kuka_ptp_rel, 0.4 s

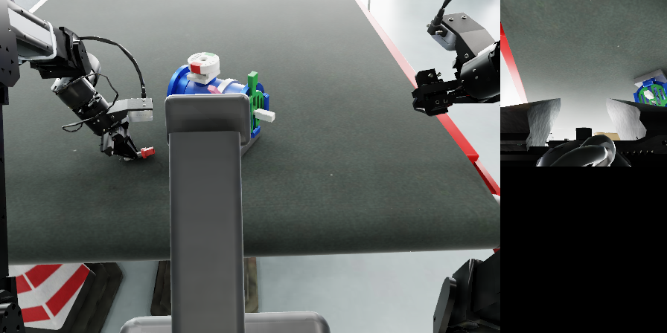R joints -23 69 55 -41 -24 -31, 314 -307 203, 62 16 -76, -26 96 -1, 60. L joints 4 135 100 -53 24 81, 449 209 13, 4 -41 -91, 98 21 -5, 10. Camera -163 -18 507, 75 -2 -66, -3 -100 -1

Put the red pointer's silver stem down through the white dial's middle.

R: GRIP(59.8)
L: PTP_REL {A1 0.07, A2 -0.42, A3 1.08, A4 -1.92, A5 0.05, A6 0.00}
L: GRIP(0.0)
